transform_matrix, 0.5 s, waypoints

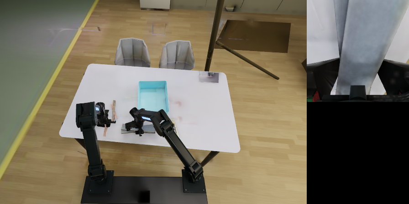R 366 81 27, -2 14 -99, -99 -13 0, 53. L 371 323 76, 0 1 -100, 7 100 1, 21. Camera -152 -27 1216, 54 -1 -84, -1 -100 0
right matrix: 0.133 -0.991 -0.018 0.366 -0.981 -0.134 0.143 0.081 -0.144 -0.002 -0.990 0.027; gripper: 0.053
left matrix: -0.997 0.071 -0.003 0.371 0.071 0.997 0.012 0.323 0.004 0.012 -1.000 0.076; gripper: 0.021

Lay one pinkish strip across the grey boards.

right matrix: 0.126 -0.992 -0.021 0.365 -0.982 -0.127 0.141 0.084 -0.142 0.003 -0.990 0.017; gripper: 0.013
left gripper: 0.000
